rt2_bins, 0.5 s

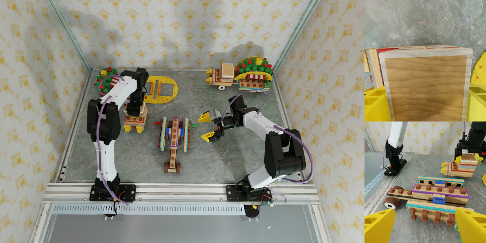R 245 -94 168, -12 96 -25, 99 12 -2, 74. L 400 234 86, 3 20 -98, 100 -10 1, 63. Camera -165 3 954, 49 -1 -87, 0 -100 1

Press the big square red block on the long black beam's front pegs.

0 128 128 128 128 128 128 55 128 128 117 128 130 127 194
